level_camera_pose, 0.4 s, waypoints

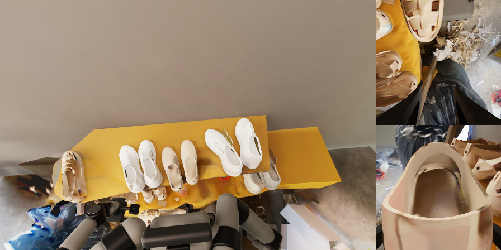R -89 1221 66, -98 19 -7, -6 3 100, 74. L -342 1050 62, 9 98 -20, -2 -20 -98, 37. Camera 1313, -2 88 47, 100 2 0
R478805267402519493494503600074 L414763266509598480498480402037

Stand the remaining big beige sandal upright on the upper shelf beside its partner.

R456803268403518485484500599033 L430775262517596476516473405038
